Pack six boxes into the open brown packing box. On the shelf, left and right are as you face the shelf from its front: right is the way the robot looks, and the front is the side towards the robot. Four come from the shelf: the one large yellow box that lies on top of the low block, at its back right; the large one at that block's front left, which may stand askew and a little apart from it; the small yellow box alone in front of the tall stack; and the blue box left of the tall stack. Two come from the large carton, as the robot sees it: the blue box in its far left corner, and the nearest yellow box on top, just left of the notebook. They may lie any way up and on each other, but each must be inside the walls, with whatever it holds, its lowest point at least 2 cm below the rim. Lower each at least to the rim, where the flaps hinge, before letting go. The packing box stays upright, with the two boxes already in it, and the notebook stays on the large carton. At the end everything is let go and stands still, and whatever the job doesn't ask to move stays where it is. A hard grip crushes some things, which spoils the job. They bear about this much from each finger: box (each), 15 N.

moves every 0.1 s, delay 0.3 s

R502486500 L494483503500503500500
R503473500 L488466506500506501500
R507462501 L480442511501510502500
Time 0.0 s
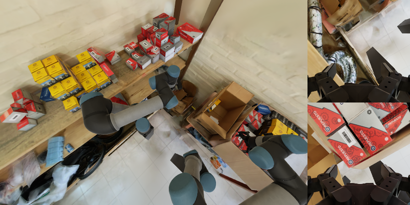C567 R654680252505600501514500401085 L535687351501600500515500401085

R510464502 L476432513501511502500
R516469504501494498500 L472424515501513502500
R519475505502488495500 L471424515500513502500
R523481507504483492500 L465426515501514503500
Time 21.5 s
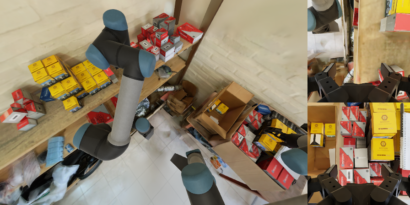C567 R682650260526594523566500425085 L458621354491599511435486575085

L418503485500500502500
L422508483
L424511481499500502500
L433517485
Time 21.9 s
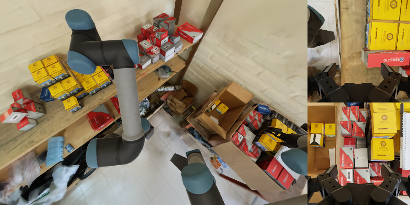C567 R682650260526594523566500425085 L432620350488599510435485575085

L439521489499500502500
L452528497
L460532502
L478523504
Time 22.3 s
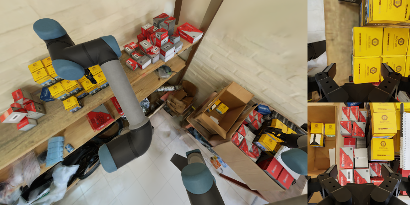C567 R682650260526594523566500425085 L404625344486598510436483575085

L490511503
L499502501
L499502501
L499502501
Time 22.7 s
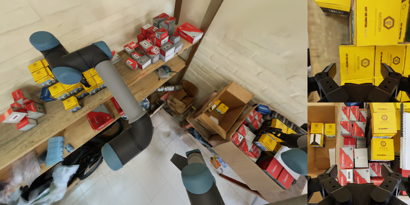C567 R682650260526594523566500425085 L394632344485598510436483575085

L499502501
L499502501
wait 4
L500506502
L501512504500498500500
L501516503
L502516501
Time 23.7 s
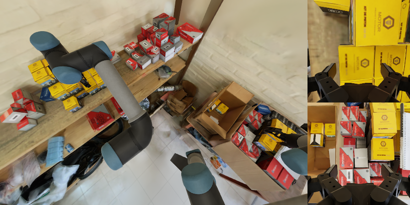C567 R682650260526594523566500425085 L394633344485598509436483575085

L501514500
L501513500
L501509500
L501507499
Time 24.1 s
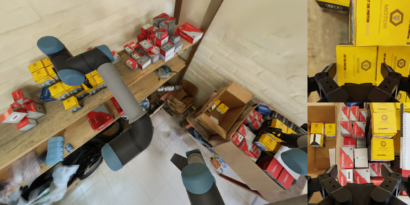C567 R682650260526594523566500425085 L394638345485599509435484574085

L506503494
L510501489
L512499487
L511499488
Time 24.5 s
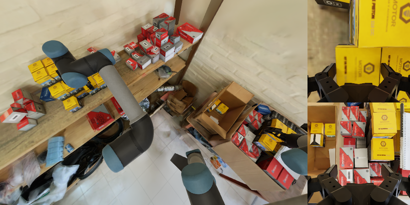C567 R682650260526594523566500425085 L394642345485599509435484574085

L507499493
L504499496
hold
hold
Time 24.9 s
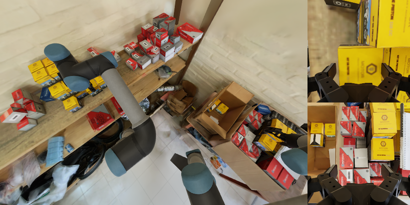C567 R682650260526594523566500425085 L398642341485598509435483574085

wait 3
L499495501493499493500
L498490503485499487500
L498493503487499488500
L499501502494499495500
L500509500
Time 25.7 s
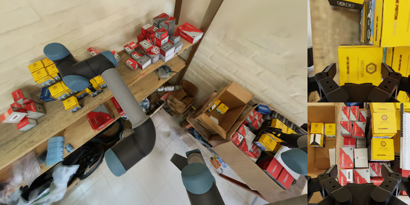C567 R682650260526594523566500425085 L398641341489599504434490574085

L499511500
L499515500
L499516501
L499510500
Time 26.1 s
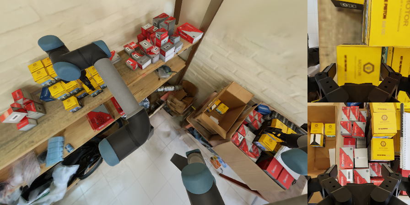C567 R682650260526594523566500425085 L398642341497600496433501574085

L500504500
hold
hold
hold
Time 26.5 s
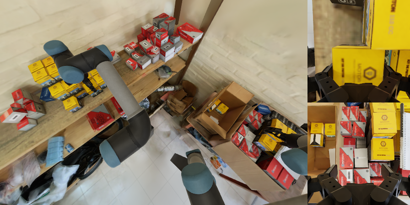C567 R682650260526594523566500425085 L398646341497600496433501574085

hold
L499500500501500500494
L499500500500500500494
L500500500500500500494
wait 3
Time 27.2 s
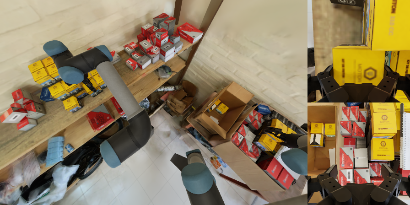C567 R682650260526594523566500425085 L398646341497600496433501574079

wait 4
L502486497
L505473494
L508460491
L509459490
L510457490
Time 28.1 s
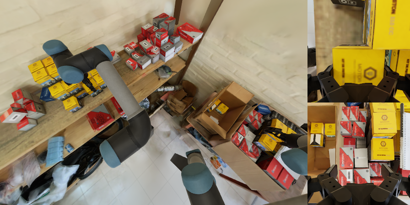C567 R682650260526594523566500425085 L398643341497600496433501574079

L511458491
L521464500
L532471508501500499500
L545482519
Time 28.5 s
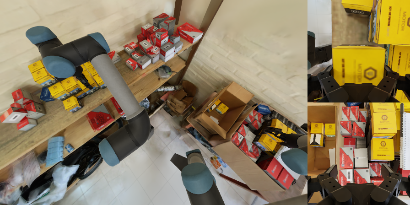C567 R682650260526594523566500425085 L402627336496600496433501574079

L552489523
L561496527501500499500
L566499527
L561501522
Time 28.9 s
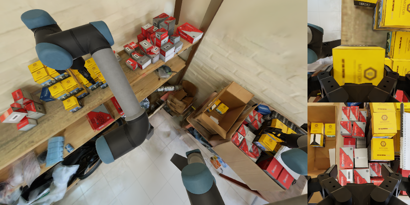C567 R682650260526594523566500425085 L414619340497600497432501574079

L553502517501500499500
L529502508
L513501502
hold
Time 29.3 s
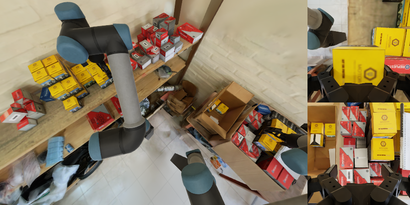C567 R682650260526594523566500425085 L438619350498600498432501574079

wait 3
L518501503
L537503507
L562506511501500499500
L572508512502500498500
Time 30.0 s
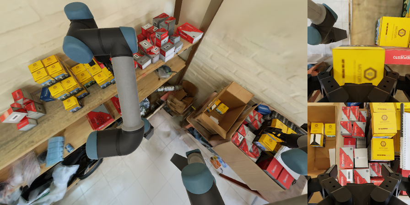C567 R682650260526594523566500425085 L441619351499600498432501574079

L580509512502500498500
L581509511502500498500
L582510508
L583511506502500498500
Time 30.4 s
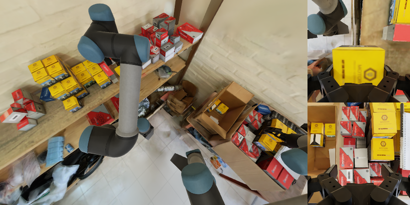C567 R682650260526594523566500425085 L462621355501600500432501574079

L583512504
L583512502502500498500
L582512499
L582513497502500499500
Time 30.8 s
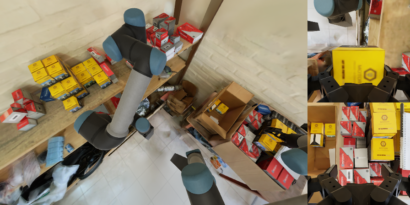C567 R682650260526594523566500425085 L492625358502600501432501574079

L583513494
L583514492502500499500
L582514488501500498500
L582515486
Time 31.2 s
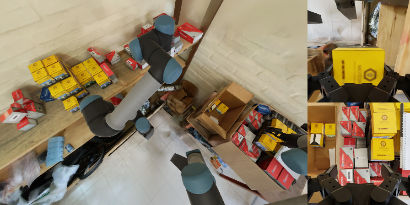C567 R682650260526594523566500425085 L521630357504600504432500574079

L581515483501500498500
L581515481
L580515478502500498500
L580515476
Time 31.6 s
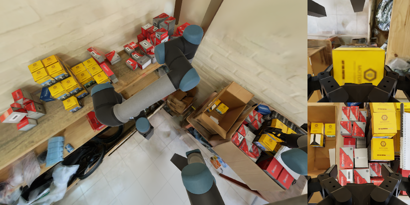C567 R682650260526594523566500425085 L551634352506600505432501574079

L579515475502500498500
L579515474
L579515474502500498500
L579515474
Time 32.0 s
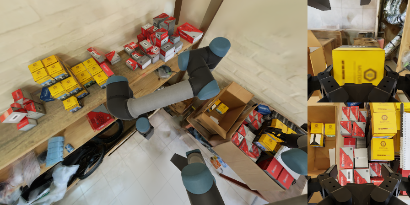C567 R682650260526594523566500425085 L579640344508599507432501574079

L579515474502500498500
L579516473
L579518474502500498500
L579520475502500499500
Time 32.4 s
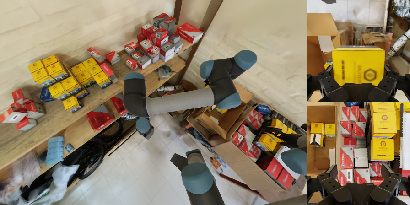C567 R682650260526594523566500425085 L610646334510599509432500574079

L578525477503500498500
L577529478
L572538481
L569544484
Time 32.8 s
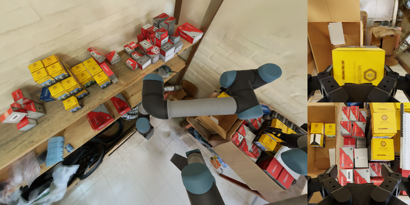C567 R682650260526594523566500425085 L638653325512599511432500574079

L560556491
L553563496499499501500
L539572504498499502500
L530577509497500503500
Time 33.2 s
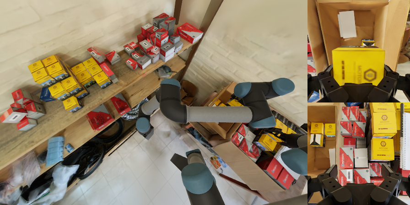C567 R682650260526594523566500425085 L660666319513598512432500574079

L520581513497500503500
L516583513497500503500
L511584511496500504500
L509585510496500505500
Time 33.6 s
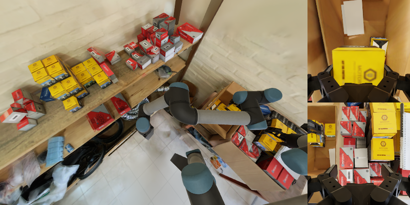C567 R682650260526594523566500425085 L675694321510599509432500574079

L505579507495500506500
L503574505495500506500
L501561502496500505500
L500552502497500504500
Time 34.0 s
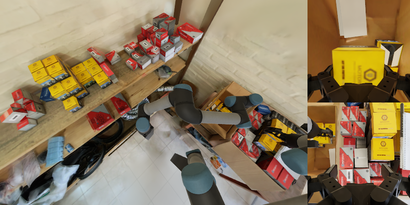C567 R682650260526594523566500425085 L678723324505600504432500573079

L499539501498500503500
L499533502
L500527501
L500526502
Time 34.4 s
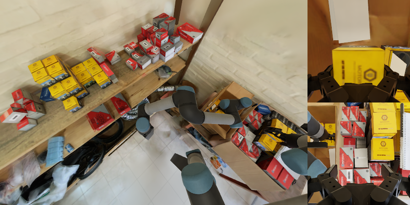C567 R682650260526594523566500425085 L678740324500600500432500574079

L499517502
L499510502
L499504502
L500503501
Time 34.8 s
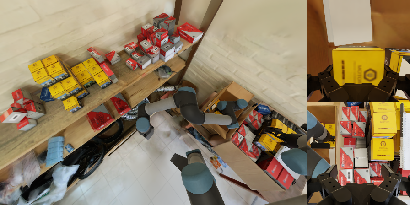C567 R682650260526594523566500425085 L679749324499600499432500574079

L500503501
L500503501
L500502501
hold
hold
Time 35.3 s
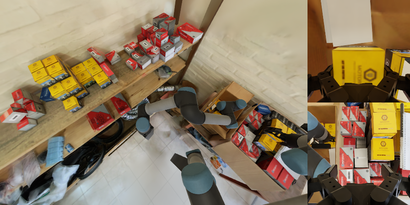C567 R682650260526594523566500425085 L678750324499600499432500574079

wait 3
L500500500500500500506
L500500500500500500506
L500500500500500500506
hold
hold
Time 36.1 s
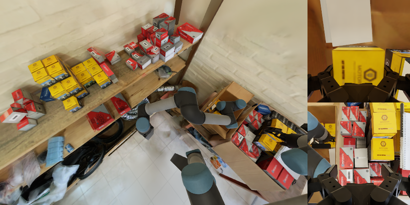C567 R682650260526594523566500425085 L678751324499600499432500574082

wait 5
L500484500501500499500
L500468501502500498500
L500449500503500497500
L501441499503500496500
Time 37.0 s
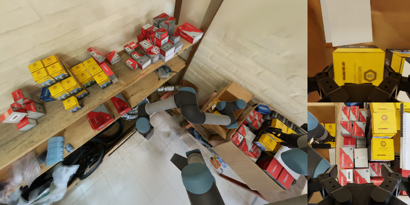C567 R682650260526594523566500425085 L678750324499600499432500574085

L500429497504500495500
L499422496505500494500
L495417493505500494500
L493418491504500495500
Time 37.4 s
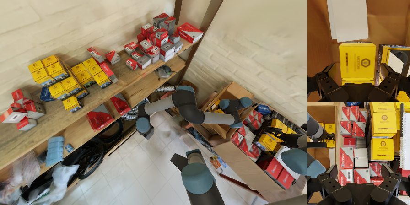C567 R682650260526594523566500425085 L678735325502600503432499573085

L492429490503500496500
L493440490502500497500
L495465493
L498481496
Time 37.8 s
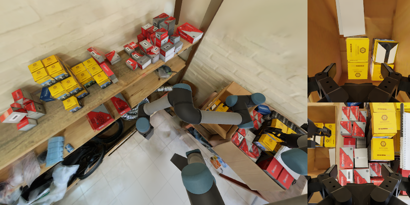C567 R682650260526594523566500425085 L676708323508599508432499573085

L499494498
L500494498
L499495498
L500495498
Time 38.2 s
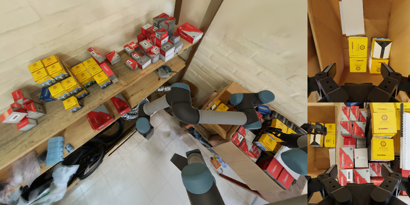C567 R682650260526594523566500425085 L675697322509599509432500573085

L499497499
hold
L495481496
L491464493501500499500
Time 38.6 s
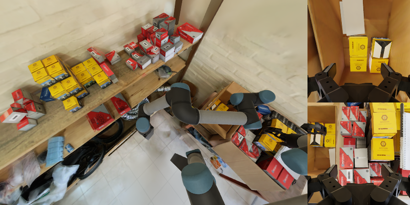C567 R682650260526594523566500425085 L675696321510599509432500573085

L479443492502500498500
L470435494503500497500
L454434500502498497500
L445441505502496498500
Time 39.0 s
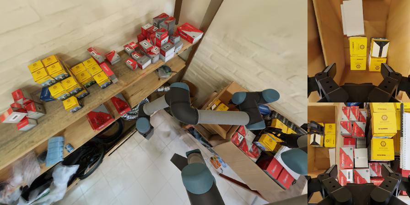C567 R682650260526594523566500425085 L673688320510599510432500573085

L434452513501492499500
L431458517502489499500
L426467521501487499500
L425471523501487500500
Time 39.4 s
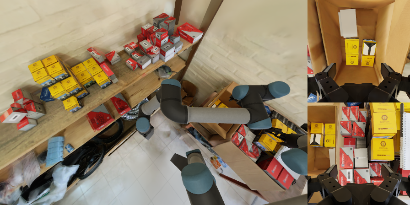C567 R682650260526594523566500425085 L656666320513598513430500571085

L423477527500488500500
L423479528500488500500
L422481529500488500500
L421482528501488500500
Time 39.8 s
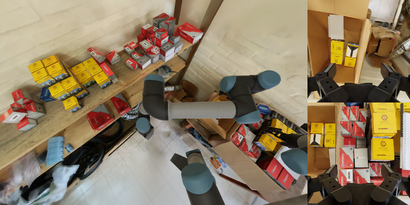C567 R682650260526594523566500425085 L630654327511598516420499560085

L422483528501489500500
L422483528501489500500
L422482528500488500500
L421483528500488500500
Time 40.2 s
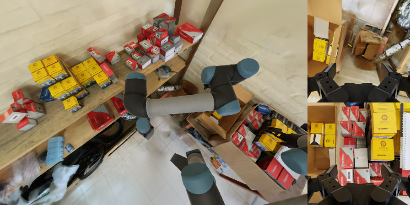C567 R682650260526594523566500425085 L599646338509598519411499546085

L421484526500488500500
L420484524500489500500
L419485520501488500500
L419486517501488501500
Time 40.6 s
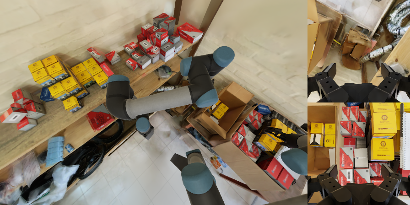C567 R682650260526594523566500425085 L574640346507598520406499535085

L418487513500488501500
L418487511500489500500
L417488507500489500500
L417489504501488500500
